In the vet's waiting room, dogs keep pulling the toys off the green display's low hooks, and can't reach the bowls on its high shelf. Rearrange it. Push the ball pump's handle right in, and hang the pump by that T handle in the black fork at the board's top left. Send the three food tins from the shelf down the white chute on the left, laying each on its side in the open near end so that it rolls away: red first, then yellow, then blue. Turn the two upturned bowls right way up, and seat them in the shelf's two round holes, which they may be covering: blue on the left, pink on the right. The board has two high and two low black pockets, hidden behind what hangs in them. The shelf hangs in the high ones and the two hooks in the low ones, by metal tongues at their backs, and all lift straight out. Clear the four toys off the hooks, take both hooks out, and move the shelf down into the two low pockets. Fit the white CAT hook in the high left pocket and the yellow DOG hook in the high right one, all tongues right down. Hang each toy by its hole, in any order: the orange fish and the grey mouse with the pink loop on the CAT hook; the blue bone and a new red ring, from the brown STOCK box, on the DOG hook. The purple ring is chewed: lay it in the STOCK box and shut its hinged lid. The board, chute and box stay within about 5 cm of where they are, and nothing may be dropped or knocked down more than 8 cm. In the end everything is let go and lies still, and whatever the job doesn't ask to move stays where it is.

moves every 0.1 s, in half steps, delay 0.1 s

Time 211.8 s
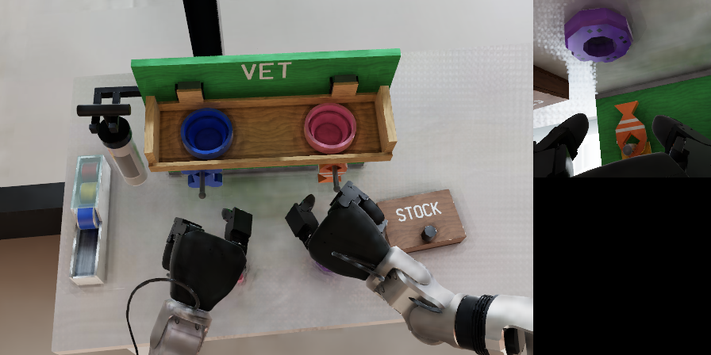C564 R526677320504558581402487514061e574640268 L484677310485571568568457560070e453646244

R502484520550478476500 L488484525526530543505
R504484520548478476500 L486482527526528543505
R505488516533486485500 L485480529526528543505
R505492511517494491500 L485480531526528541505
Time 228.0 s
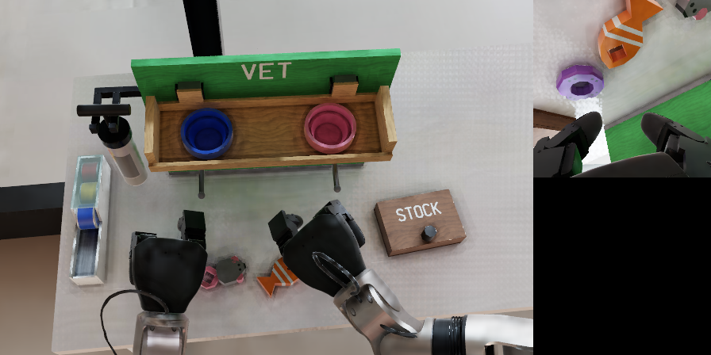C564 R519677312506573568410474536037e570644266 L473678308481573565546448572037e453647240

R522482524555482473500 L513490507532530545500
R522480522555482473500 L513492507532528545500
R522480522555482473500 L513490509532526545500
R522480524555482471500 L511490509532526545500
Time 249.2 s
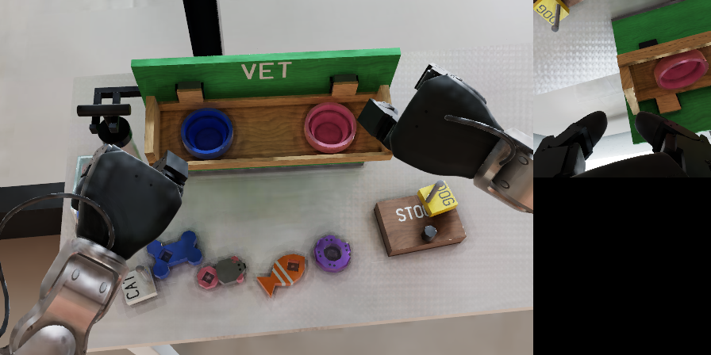C564 R540629326499572569401488511027e591607265 L469637309477581555573477564027e437616239

R483518511510472479505 L505472535514552525505
R495512506503488490505 L499480536512552527505
R502506500498498498505 L496490540509550529505
R500502500498500500505 L492498541505546529505
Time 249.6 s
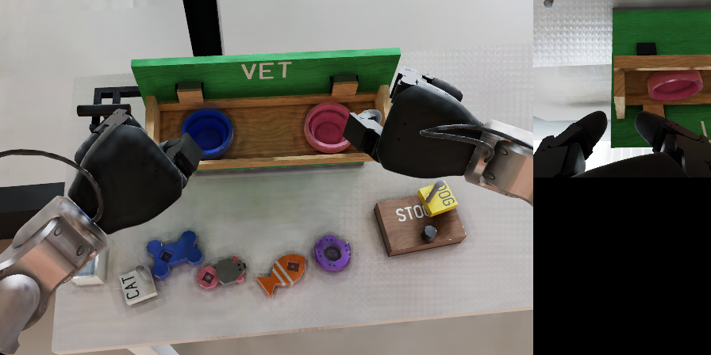C564 R537631328496568573400499495027e589607268 L472630316488571569593483533027e438613244

R500502500498500502505 L492504545502544526505
R500500502500500502505 L488508547500540526505
R500500502500500502505 L485514529496522518505
R500500502500502502505 L481516510495506510505
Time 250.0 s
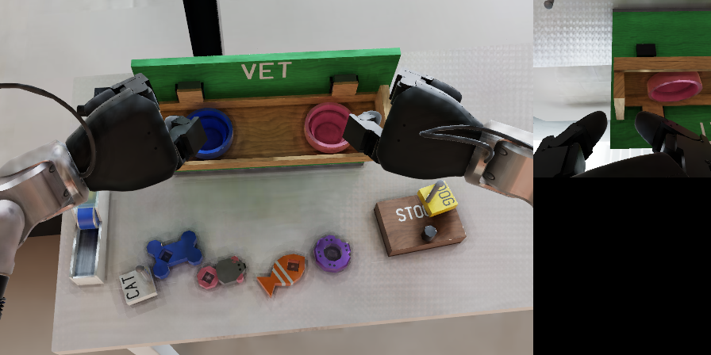C564 R537631327495568573400499494027e589607268 L472628324498567574600496506027e441613255

R500500502498502502505 L488510499
R500500502498502502505 L496500500
R500500500498500502505
R498500500498500502505
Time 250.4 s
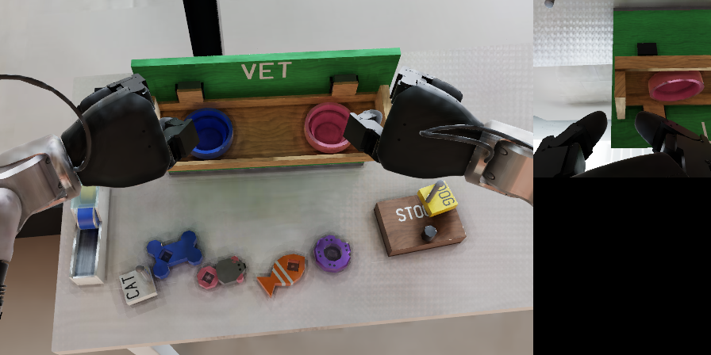C564 R538631328496568573400500495027e589607268 L471630325497569573600499505028e442613256

R498500500498500502505 L498498500
R498500500500500502505
R498500500500500502505 L498496500
R500500502500500502505 L498496502
R500500502498500502505 L498496502
R500500502498500502505 L498496502
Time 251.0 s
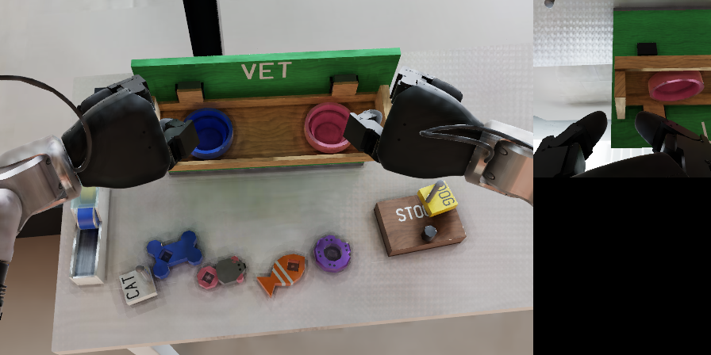C564 R537631328496568573400499495027e589607268 L471631324497569573600499505028e442613256

R500502500498500502505 L498496500
R498500500500500502505 L498494500
R498500500500500502505 L498494502
R500500502498502502505 L498494502
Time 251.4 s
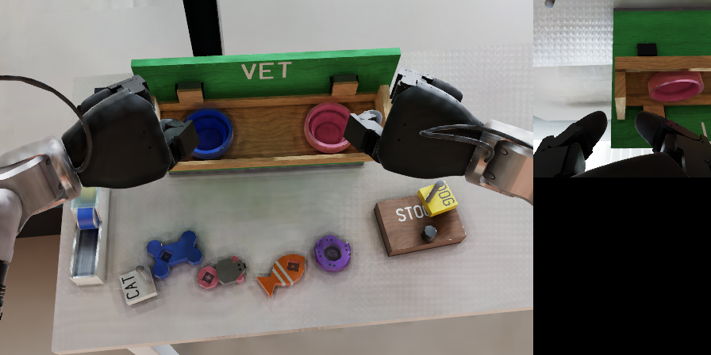C564 R538631328496568573400500495027e589607268 L471631324497569572600499505028e442613256

R500500502498502502505 L498494502
R500502502498500502505 L498494502
R498500500498500502505 L498494502
R498500500498500502505 L498494502
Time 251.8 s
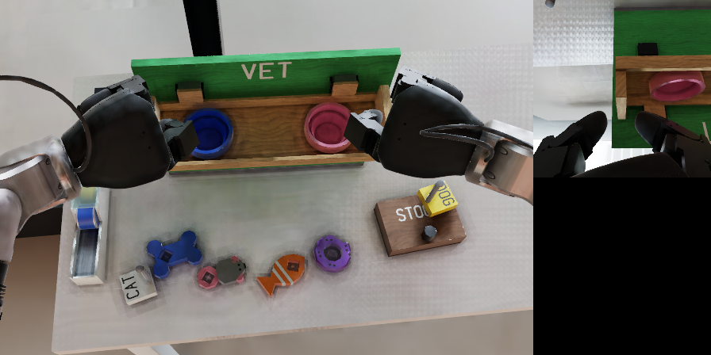C564 R538631328496568573400500495027e589607268 L471631324497569572600499505028e442613256

R498500500500500502505 L498494502
R498500500500500502505 L498494502
R498500500500500502505 L498494502
R500500500498500502505 L500496500
R500500500498500502505
R500500500498500502505
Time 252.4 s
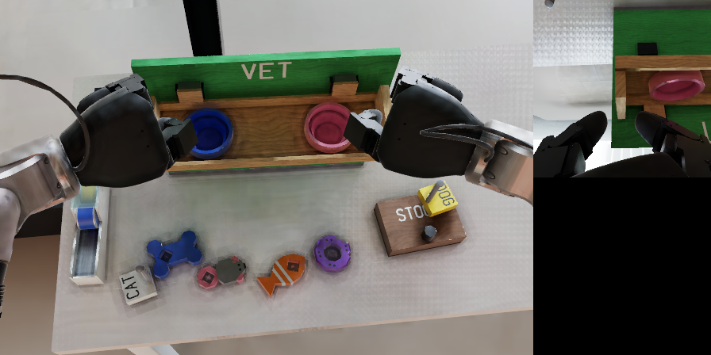C564 R538631328496568573400500495027e589608268 L470630325497569573600499505028e442613256

R500500500498500502505
R498500500498500502505
R498512504500500502505 L500512504
R497522506500500502505 L497522506500500502500
R499526508500500500505 L497528508
R501522508500500500505 L499526506
R501514506500500500505 L500518504
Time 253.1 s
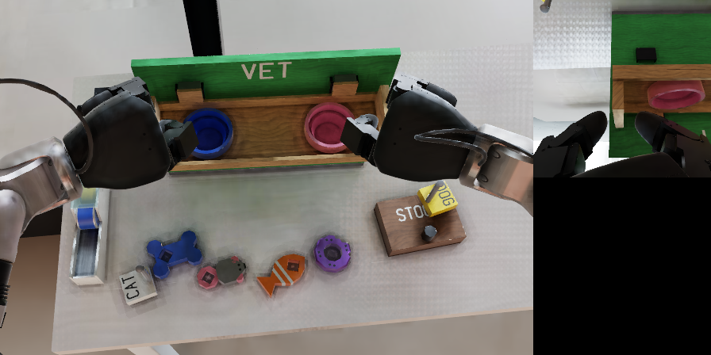C564 R537634328495568573400499494027e588609269 L470633325497568573600499505028e442614257

R501512506498502500505 L500516504
R499514506498502500505 L501518506
R499518506498502502505 L501520506
R501518508500502502505 L499520506
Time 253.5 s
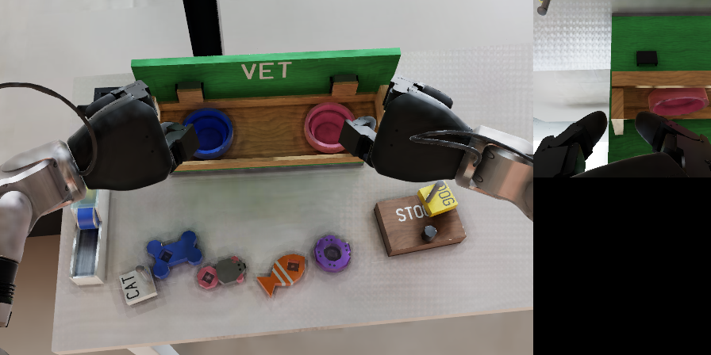C564 R537637329496568573400500494027e588610270 L470635326497568573600499505028e443615257

R501512506500500502505 L500518504
R502506504500500500471 L500512502498500502470
R500504502500500500471 L500506500498502502470
R498504500498500500482 L502504500498502502482
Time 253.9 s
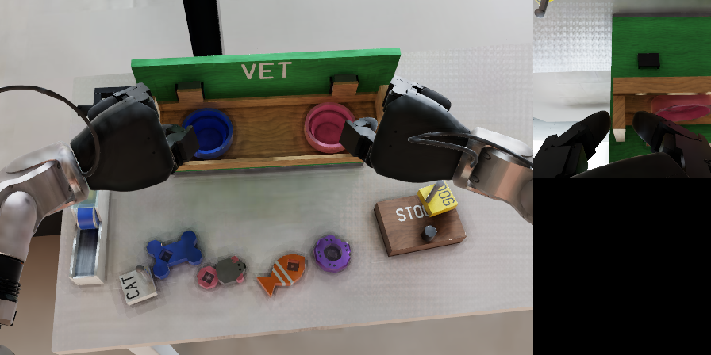C564 R537638330496568573400500495015e587611270 L470637327496568573600500505015e443616258

R498502500498500502494 L502504500498500500494
R498502500498500502493 L502504500500500500494
R498502500498500502493 L502504500500500500494
hold
L500504500
R496502500 L500504500
R496502498
R496502498
R496502500 L502504500
L500504500
hold
R496502498 L500504500
R496502498
R496496498 L502498500
R500490500 L502492500
R500486500 L502486500
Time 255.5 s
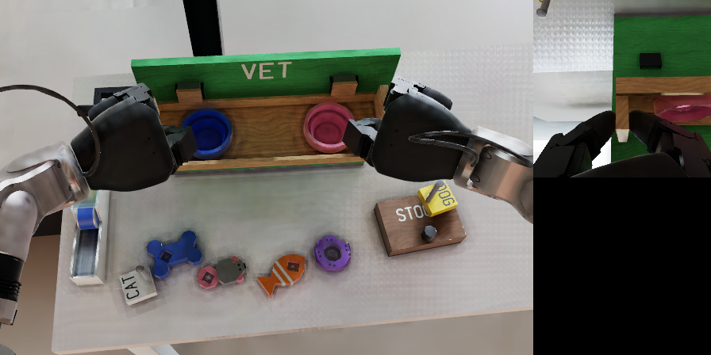C564 R538638330497568573400500495010e587611270 L470637327497568573600500505009e443616258

R500486502 L502486500
R500480502 L502482500
R500476502 L502476500498500498494
R500476500 L502474500
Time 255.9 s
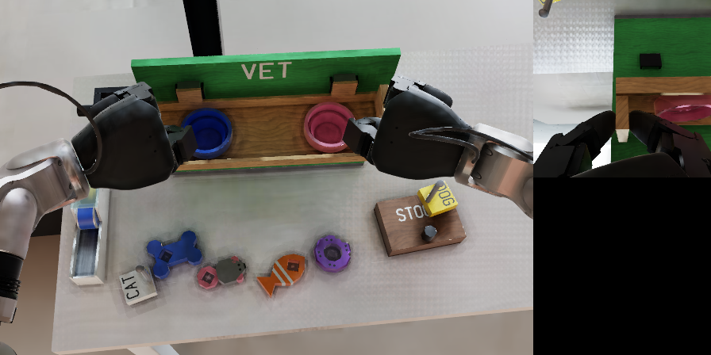C564 R538638330497570572400500495010e587610270 L470636327495569572600501505009e443615258

R500474502 L502476500
R500474502500500502493 L502476500
R500474502 L500474500
R500474502 L502474500500502496494
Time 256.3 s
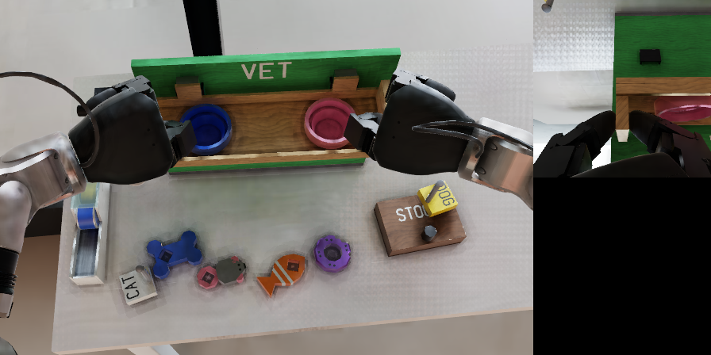C564 R538635330497570571400501495010e587609270 L470634327495570571600502505009e443614259

R502472502 L502472500
R502474502500502502493 L502474498
R502480502 L502480498
R500484502 L502484500
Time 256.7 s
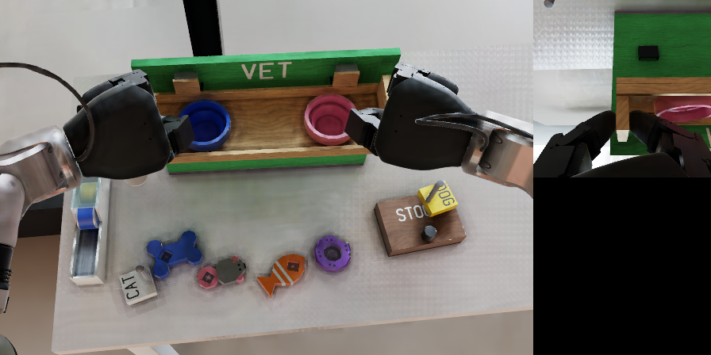C564 R537633330497571570400501495010e587608270 L470632326495571570600502505009e444612259

R502486502 L504486502
R502486504 L504486502
R502488504 L504486500
R504488504 L504486500
R502488504 L504486500
R502488504 L504486500
R502488504 L504488502
R502488504 L504486502
R502488504 L504486500
R502488502 L504488500
R502490502 L504488500
R502490502 L504488500
R502490504 L504488500
R502490504 L504488500
R502490504 L504488500
R502490504 L504488500
R502490504 L504488500
R502492502 L504490500
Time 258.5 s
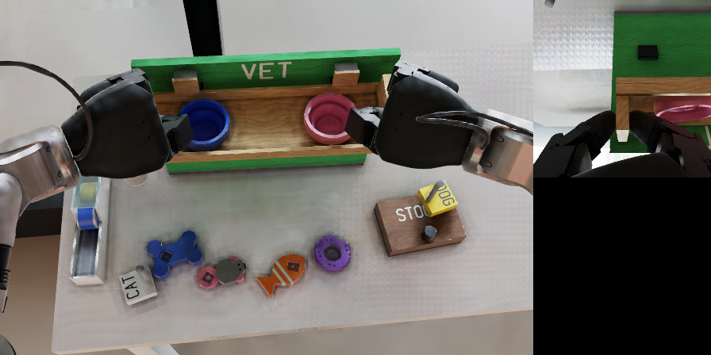C564 R537632329497571570400500495010e587607270 L470631326495571570600501505009e443612259

R502492502 L504492500
R502494502 L504494500
R502494502 L504494500
R502494502 L502494500
R500494502 L502496500
R500496502 L502496500
R500496502 L502496500
R501510486 L503510484
R503524468 L503524468
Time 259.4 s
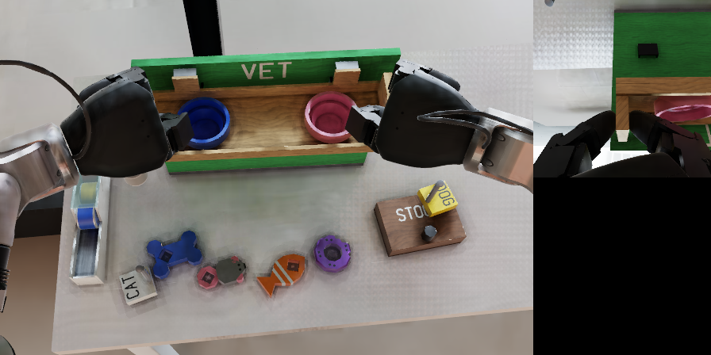C564 R537632329497571571400500495010e588608270 L470630326496571571600501505009e443612258

R502550474 L504548474
R501564490 L505562490
R500572502 L502572502
R502572502 L502572502
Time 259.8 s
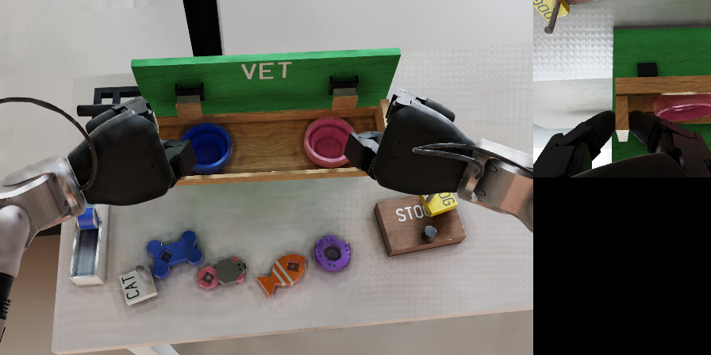C564 R538640326496571570400499496010e589611268 L470639322497571570600499505009e441616255

R502552502 L502554502
R502542504 L502544504
R502538504 L501540506
R502538504 L499540506
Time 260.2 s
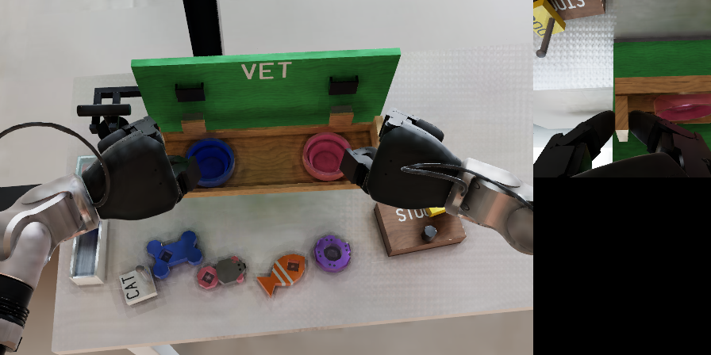C564 R538650326497571571400499497010e588616269 L470648323497570571600499505009e442620255

R500532504 L500534504
R500522502 L500522502
R500518504 L500518502
R500518504 L502520504
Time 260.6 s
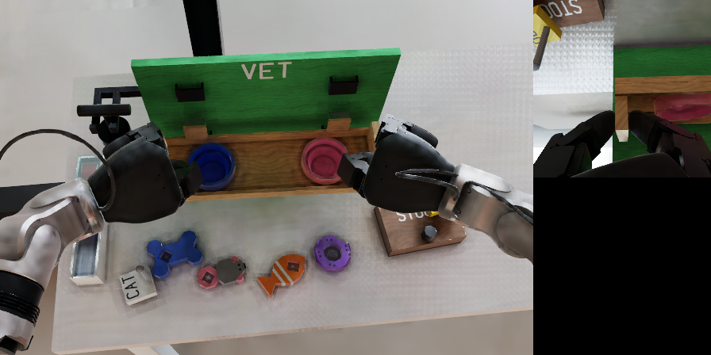C564 R538654327497570571400499497010e587618270 L470652324497570571600499505009e443623256

R501518506 L501522508
R501518508 L501520508
R501518508 L499518510
R499514506 L499514506
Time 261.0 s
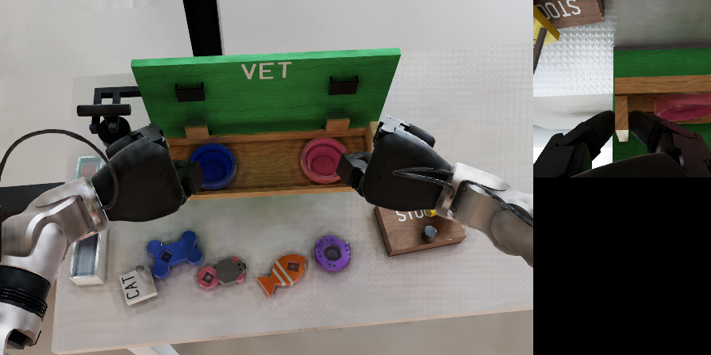C564 R538657329497571571400499497010e585620271 L470655326497570571600499505009e445624257

R500508502 L500510502
R500506498 L500506500
R502504498 L502506500
R500504498 L502506498
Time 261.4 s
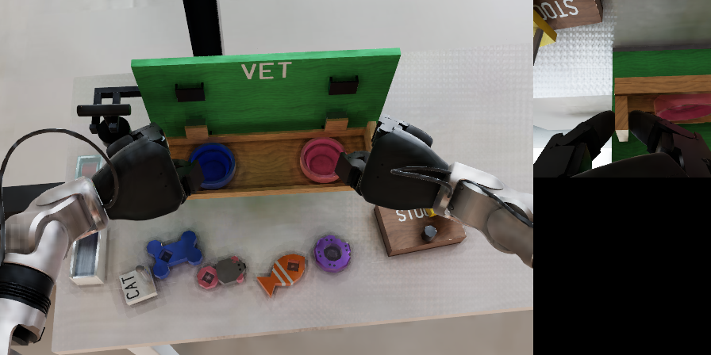C564 R538657330497571571400499497010e585620271 L470656326497570571600499505009e445624258

R500504498 L502504498
R500504498 L502504498
R500504498 L500506498
R500504498 L500506498
R500504498 L500504498
L500504498
L500506498
L500504498
L500504498
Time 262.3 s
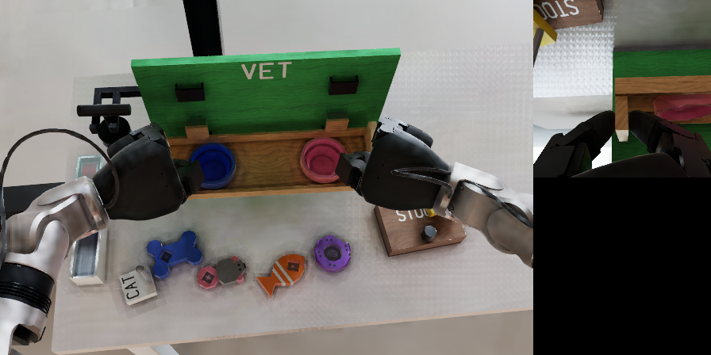C564 R538657330497570571400499496010e585620271 L470656326497570571600499505009e445624258

L500504498
L500504498
L500504498
L500504498
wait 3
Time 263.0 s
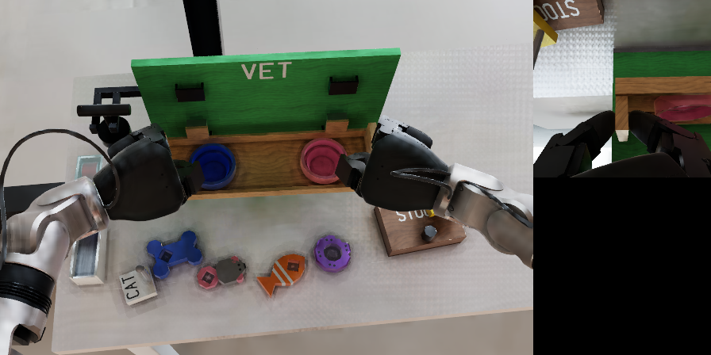C564 R538658329497570571400499496010e585620271 L470656326497570571600500505009e445624258

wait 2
R500504502502500500493 L500508502
R500508504 L500512504
R500512504 L499514506
R500512504 L499516506
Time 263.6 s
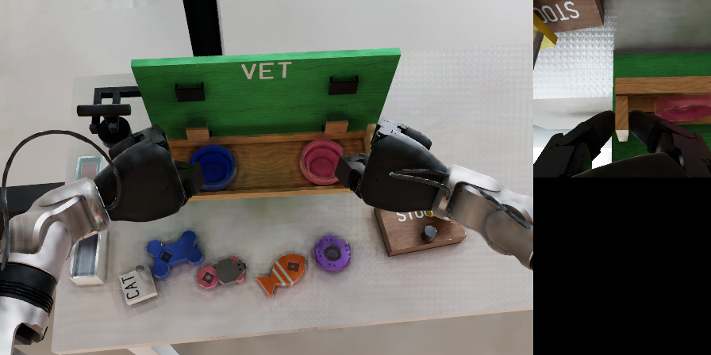C564 R538659330497571571400499496010e584621271 L470658326497570571600500504009e446625259

R502512502504500500493 L500516504500498500494
R500510502 L500514502
R500510502 L498514502
R500512502504500500493 L498516502502498500494
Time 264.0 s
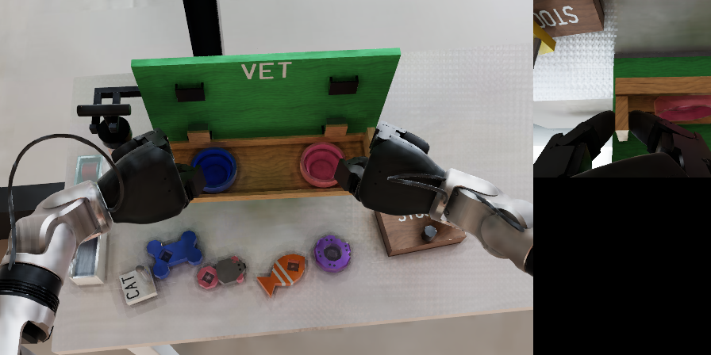C564 R538661330497570572400500496010e584623271 L470660327497570571600500504009e446626259

R500512500 L498516502
R500512500 L498516500
R500514500 L500518500
R500512500502500500493 L500516500
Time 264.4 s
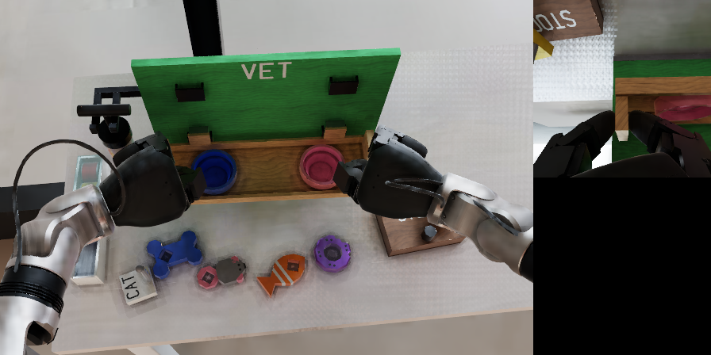C564 R538664330497569572400499496010e583624271 L470662327497569572600500505009e447627259

R500514500 L498518500500498500494
R500514500504500500493 L498518500
R500514500 L498516500
R500508500 L500512500
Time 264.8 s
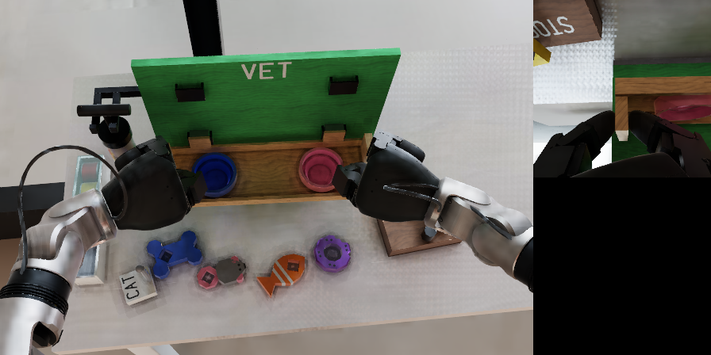C564 R538666330497568573400499497010e582626272 L470664327497568573600500505009e448629259

R500506498 L500510498
R500500500 L500500500500500500494
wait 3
R502502500500500500525 L500500500500500500526
R502500500500500500525 L500502500500500500526
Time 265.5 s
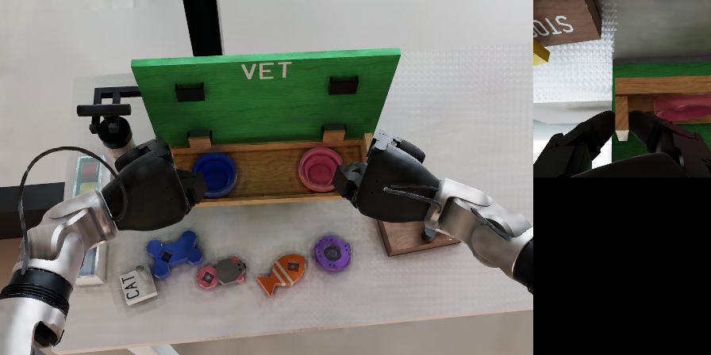C564 R538666330496567574400499496010e582626271 L470664327497568573600499505010e448629259

R500500500500500500519 L500502500500500500519
R498500500500500500514 L498502500498498500514
R498500500500500500510 L498504500498498502510
R498500498500500500508 L498504500498498502508
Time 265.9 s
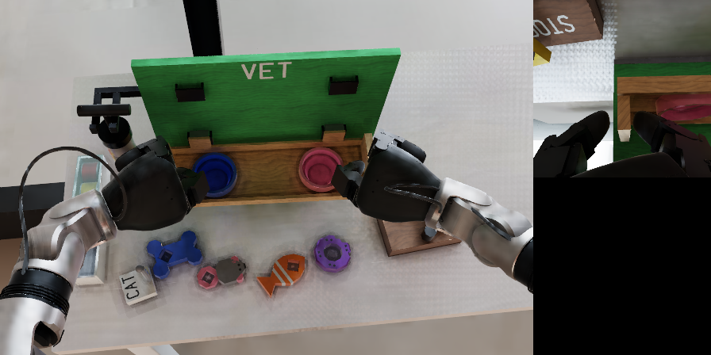C564 R538666330497567574400499497023e582626271 L470664327497567574600499504023e448629259

R498500498500500500506 L498504500498500500507
R498500498500500500506 L498504498498500500506
R498500500500500500506 L498504500498498500505
R499476490500498500505 L501478488498498502505
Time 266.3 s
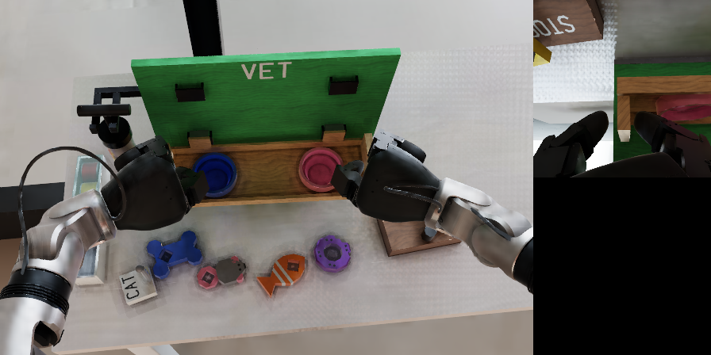C564 R538666330497567574400500497025e583625271 L470664327498567574600499504025e447628259

R500452480500498500505 L500454478498498502505
R514446475489506509531 L501456464493490489531
R528456480478516516531 L502476460488478481531
R539474488468526521525 L496494453482466472525
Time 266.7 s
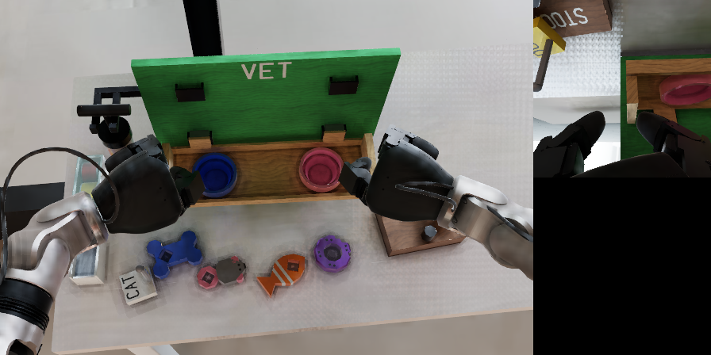C564 R541659328499569572400499500035e586621269 L469658323494569572600499509035e443626254

R543486492464528523516 L492496453481458466517
R545496494461532527511 L488500457481454464511
R547502496461534527509 L486502461481452464508
R546508498461538527507 L483506464483452466507
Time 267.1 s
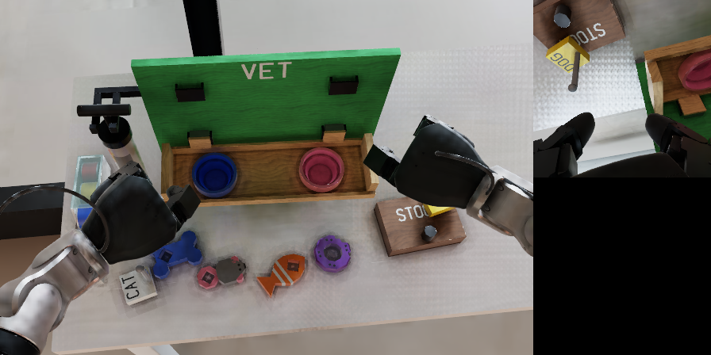C564 R549657327501582557403488519050e590617266 L467660314490578562593485534049e440626244

R544510500463538527506 L481510464481452466506
R542514502463538527505 L479514468481452466506
R540518504463538527505 L477516470481452466505
R536522503463538527505 L476520472481452466505
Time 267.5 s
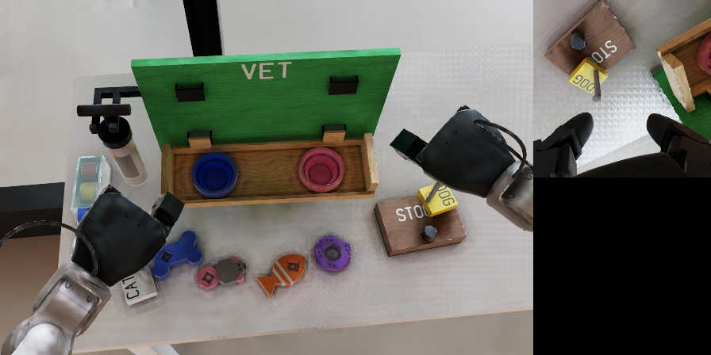C564 R556659327499593537412481543051e591616265 L464662307491586550575474560051e439627236

R532524501463538527505 L478524474481452466505
R528526501463540527505 L482526474479452466505
R526528502463540527505 L482528476479452466505
R522532502463540527505 L484530476479454466505
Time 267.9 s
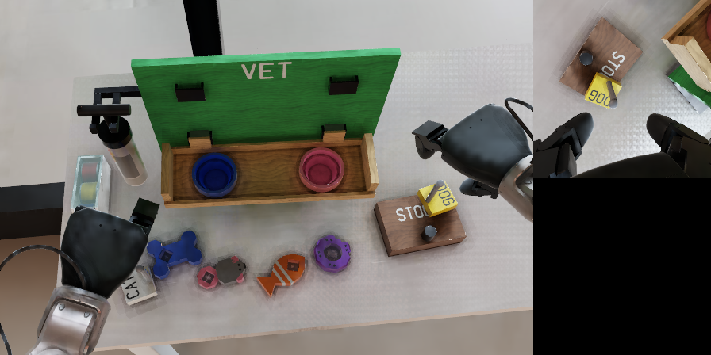C564 R561663327491598517427482566051e590618266 L460666303496592538549469582051e440630231

R522534500463538527505 L484532478479454464505
R520536498463538527505 L488534479477456464505
R518536498464540525505 L490534479477456464505
R514536497466540523505 L492536479475456466505
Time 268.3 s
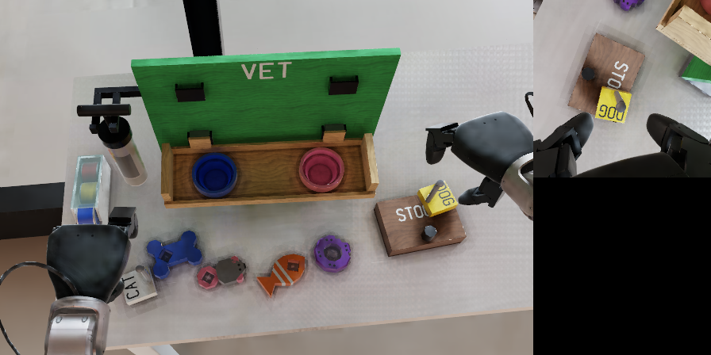C564 R564669327477597498446489584051e588621267 L458671300507596528517471594051e442635229

R512538497466538523505 L494536481475456466505
R510526497477526514505 L495536484475456466505
R512512499489514507505 L495536484477456464505
R508502499498504502505 L497534486477458466505
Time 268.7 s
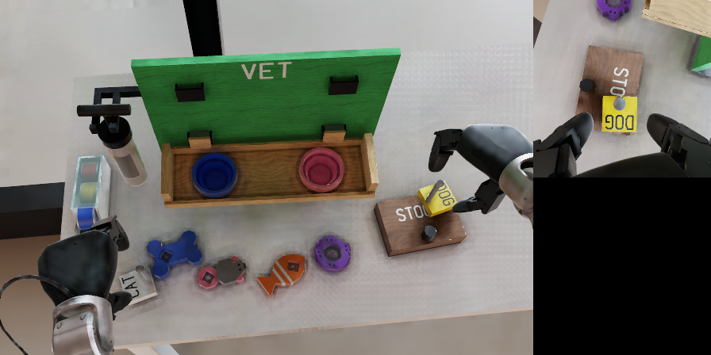C564 R565675327465593487464499593052e585625269 L456676298522596519485484598051e446640229

R504502498 L497536486477458468505
L499524490484474478505
L501516490489488489505
L501508492494500497505
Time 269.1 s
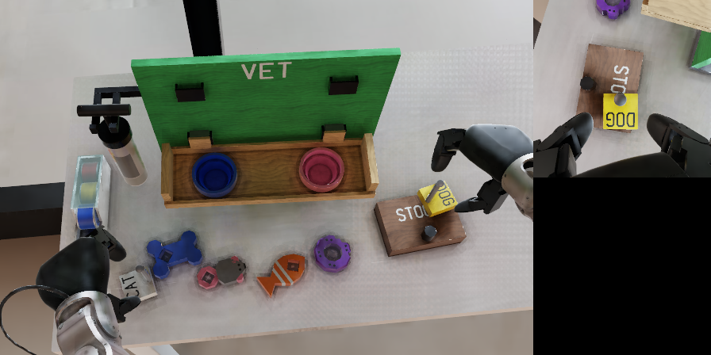C564 R566675327465593487464499593052e585625269 L456680297534593516463498593051e449644231

L505506492496502500505
L505506492
L505506492
L505506494
L505506494
L505506494
L505506492
L505506492
L505506494
L503504494
L503504494
L503504494
L502504496
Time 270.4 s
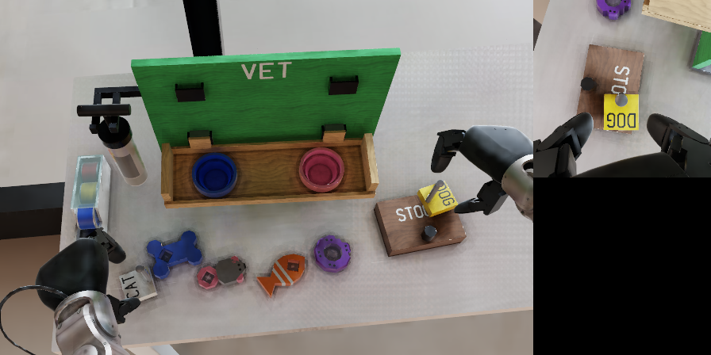C564 R566675326465593487465499594052e585625269 L456680297535593514463499593052e449644231

L502504496
L502504496
L502504496
L502502496
L502502496
L502502498
L500504496
L500504496
L500504498
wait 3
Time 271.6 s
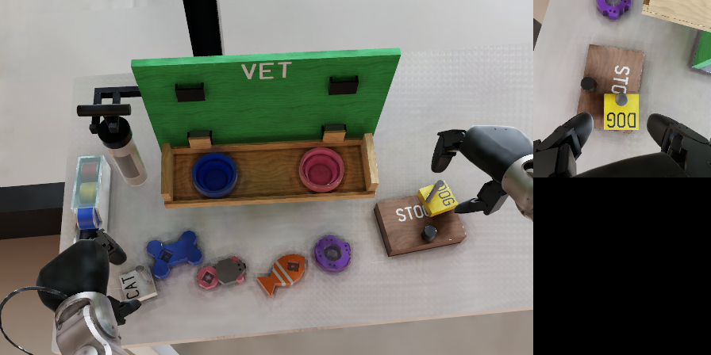C564 R566675326465593487465499594052e585625269 L456681297535593514463500593052e449644231

hold
R496512500 L504514500
R494522499 L506524501
R494528499500502500500 L506526503
R494524497 L506522505
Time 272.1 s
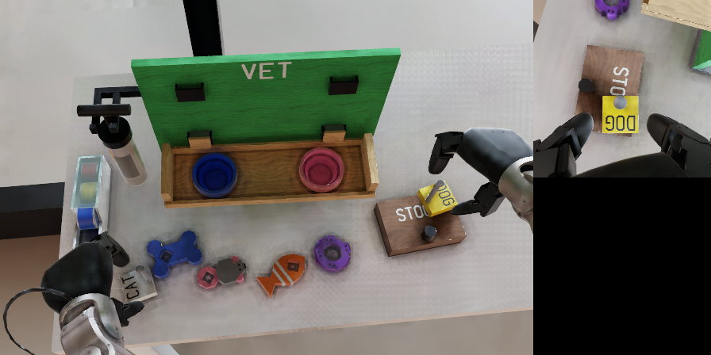C564 R565677326464592487465499594052e585626269 L457683297535593513463500593052e450645231

R496516498 L504514502
R496514498 L504512502
R494516497 L504512502
R492520497 L504516502
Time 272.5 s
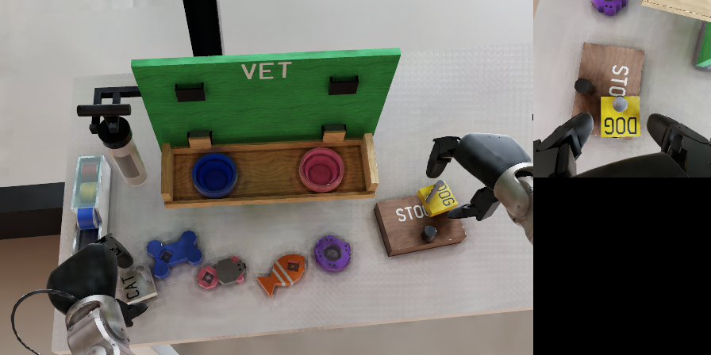C564 R565680326463592488467499594052e584628269 L457686297535593513463500593052e451646232

R494520497 L504516502
R496516498 L504514502
R496510498498498498468 L504508502500500500468
R496506498498498498468 L504502502502500500468
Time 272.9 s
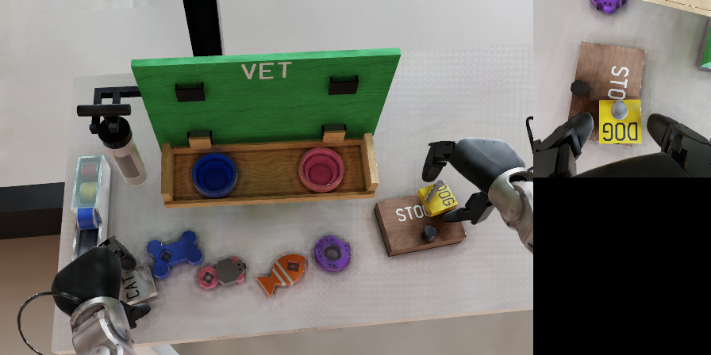C564 R564682326463592488467499594050e582629270 L458689297535593513463500593050e452647232

R496504498498498498477 L502500502502500500478
R496502498500498498486 L502500500502500500486
R496502498500498498486 L502500500500500500486
R496504498500498498486 L502500500500500500486
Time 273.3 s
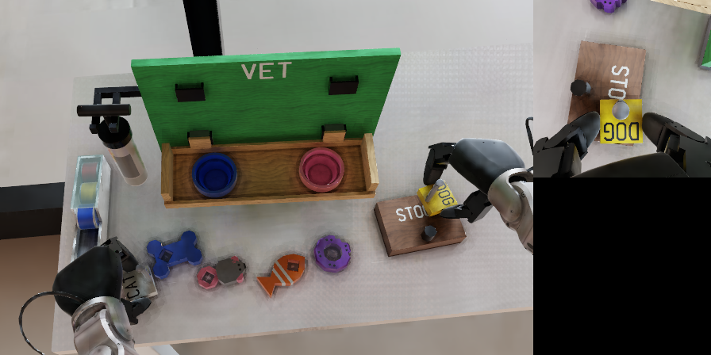C564 R564682326464592488467499594039e582629270 L458689297534593514463500593039e452647232

hold
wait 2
R498504500
R498502500
hold
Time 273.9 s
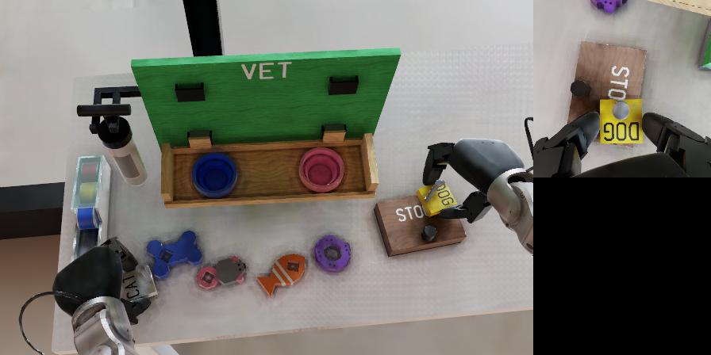C564 R564682326464593488466499594039e582629269 L458689297534593514463500593039e452647232

R496502498
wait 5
R496478500 L500474500502502500490
R494452499502498498490 L500448502502504502490
R478440500513486493490 L505434514511516515490
